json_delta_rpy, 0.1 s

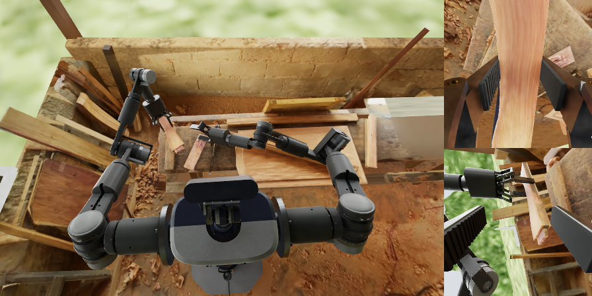R 474 105 288, 48 77 -42, -22 -35 -91, 72. L 594 272 157, -21 -20 -96, 52 -85 6, 42. Camera -110 -4 1253, 45 -1 -89, -6 -100 -2

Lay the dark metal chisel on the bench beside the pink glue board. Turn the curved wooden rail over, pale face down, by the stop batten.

{"right": {"position": {"x": -0.4, "y": 0.4, "z": 0.0}, "rotation": {"roll": 0.1, "pitch": 0.1, "yaw": 0.0}, "grip": 1.00}, "left": {"position": {"x": 0.9, "y": 0.4, "z": -8.1}, "rotation": {"roll": 0.6, "pitch": -1.4, "yaw": -5.0}, "grip": 0.41}}
